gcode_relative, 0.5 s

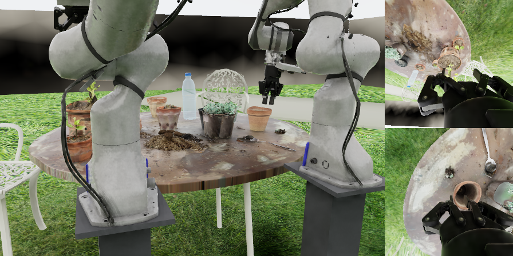R 552 -421 127, -5 15 -99, -26 95 15, 40. L 343 365 383, 44 -1 -90, -2 100 -2, 88. Camera -778 366 358, 93 -30 -23, -30 -95 0

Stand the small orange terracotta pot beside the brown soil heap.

T1 G91 G1 X-1.1 Y2.0 Z-19.6
